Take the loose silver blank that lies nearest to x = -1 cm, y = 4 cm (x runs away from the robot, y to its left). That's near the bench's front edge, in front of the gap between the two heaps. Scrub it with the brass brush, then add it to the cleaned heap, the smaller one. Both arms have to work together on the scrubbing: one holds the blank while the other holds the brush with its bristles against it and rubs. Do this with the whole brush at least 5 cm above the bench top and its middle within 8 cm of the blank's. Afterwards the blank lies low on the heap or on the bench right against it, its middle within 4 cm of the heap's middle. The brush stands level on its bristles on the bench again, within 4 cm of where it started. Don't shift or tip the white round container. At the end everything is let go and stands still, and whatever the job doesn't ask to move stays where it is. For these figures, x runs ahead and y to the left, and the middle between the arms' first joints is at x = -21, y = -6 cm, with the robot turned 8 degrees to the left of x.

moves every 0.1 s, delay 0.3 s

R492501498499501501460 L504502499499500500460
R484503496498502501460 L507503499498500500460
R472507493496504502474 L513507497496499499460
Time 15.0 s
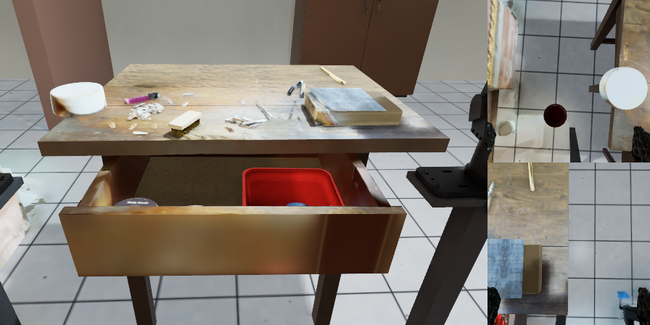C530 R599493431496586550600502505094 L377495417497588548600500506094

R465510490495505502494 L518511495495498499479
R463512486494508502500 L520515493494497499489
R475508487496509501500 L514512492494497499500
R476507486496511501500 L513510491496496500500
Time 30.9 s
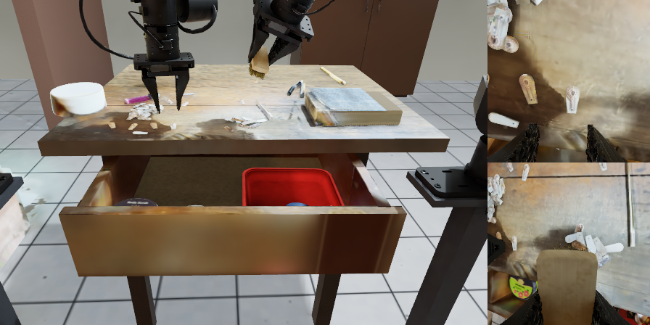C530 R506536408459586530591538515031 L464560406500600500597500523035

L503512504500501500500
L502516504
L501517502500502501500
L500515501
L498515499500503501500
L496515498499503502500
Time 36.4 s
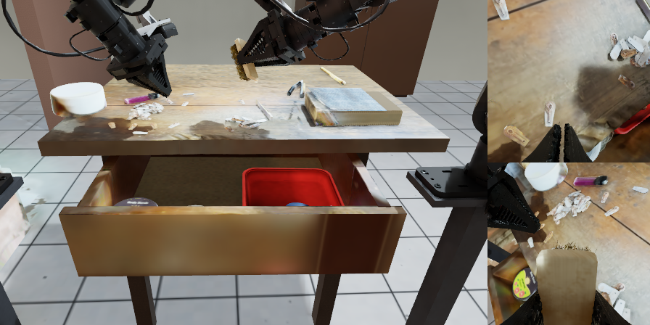C530 R500536409418552524547539579031 L465552407548583530583468454006

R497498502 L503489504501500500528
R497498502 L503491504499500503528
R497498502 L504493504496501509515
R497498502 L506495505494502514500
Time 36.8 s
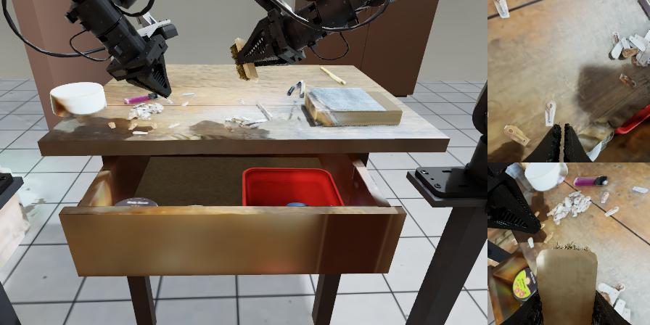C530 R500536409418552524547539579031 L465552407548583530583468454012

R497498502 L505497503493504517500
R497498502 L501501499491504520500
R497498502 L496504497490504522500
R498498502 L494504496490504522500
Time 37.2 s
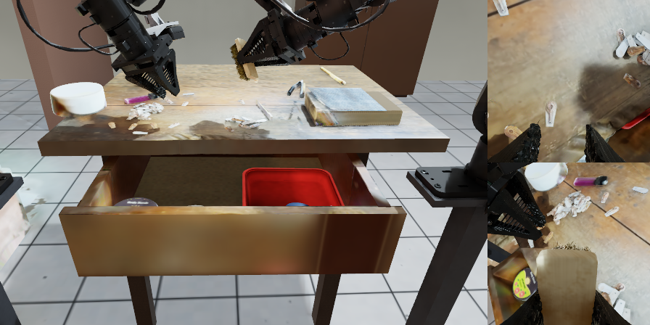C530 R500536409418551524547539579031 L466553409541588524585473455033

R498499502 L492504495489504523500
L491504495489505523500
L491502495491504521500
R499498500 L489501493492504518500
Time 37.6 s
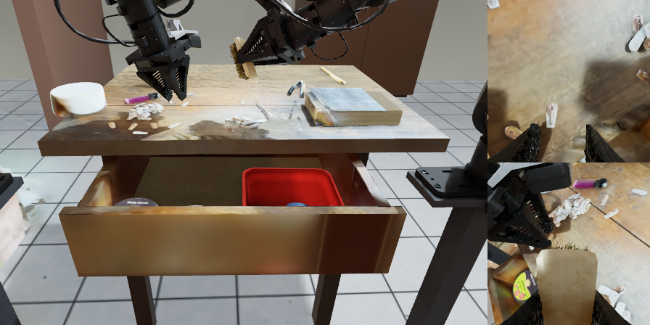C530 R499535409417551524547539579031 L468555409525596514587484454033

R499497501 L489498492495503513500
R499497500 L490496494497502509500
R499497501 L492495496499501506500
R499498500 L496494498500501504500
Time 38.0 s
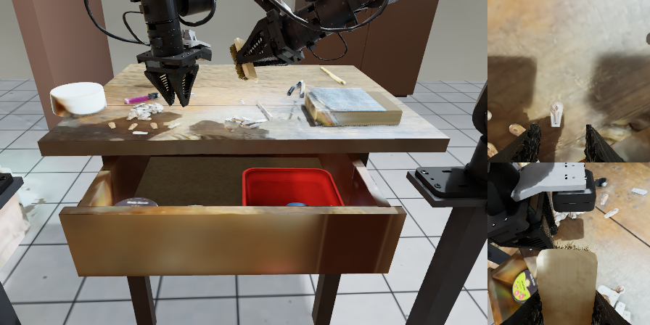C530 R499536409417551524547539579031 L468558409509600504588494452033

R499498501 L498494499500501503500
R499498500 L498494500500501503500
R500498501 L498494500500501503500
R500498500 L498495500
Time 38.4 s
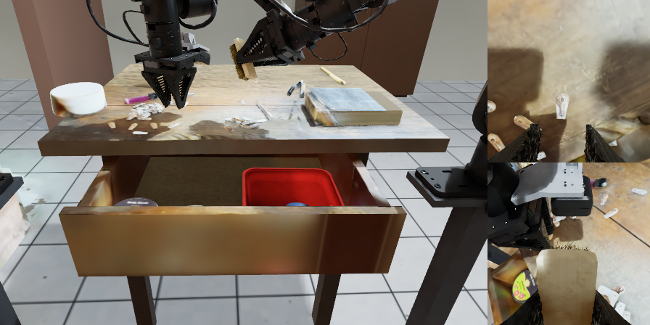C530 R499536409417551524547539579031 L467559408505600502587496452033

L498497499
L498499499
hold
hold
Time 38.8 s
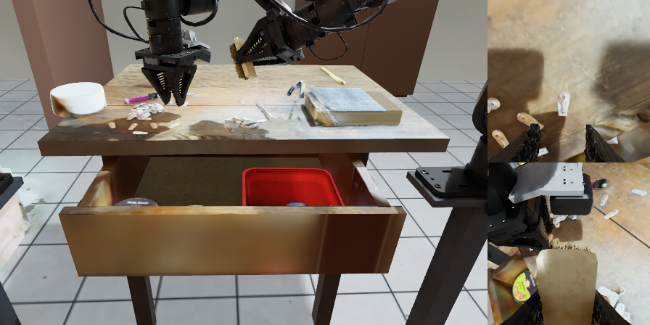C530 R499536409417551524547539579031 L467557408503600502587498451033

hold
hold
L501504501
L501509502
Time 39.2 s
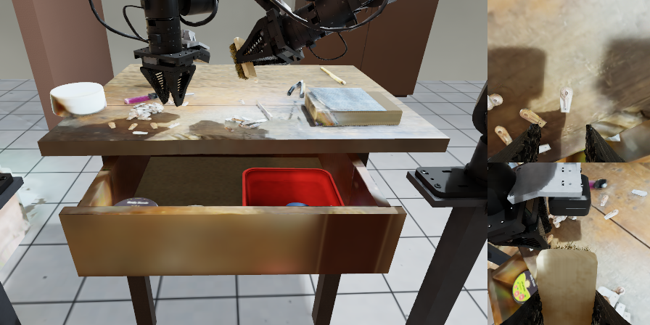C530 R499536409417551525547539579031 L466557408502600502587499451033

L501516502500501500500
L501520502500502500500
L501522503
L500520502500501500500
L500518502
L501516502
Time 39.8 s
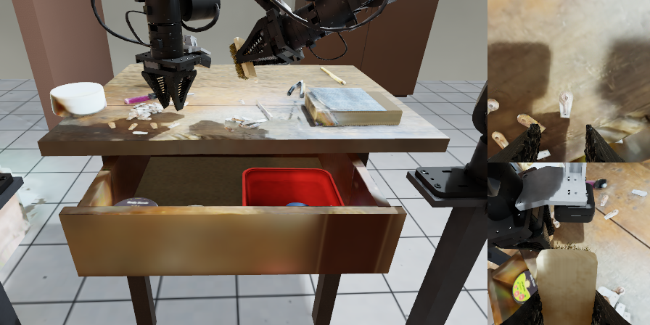C530 R499536409417551525547539579031 L466560408501600501586500450033

L500516502
L500516502500501499500
L500516502
L500515502
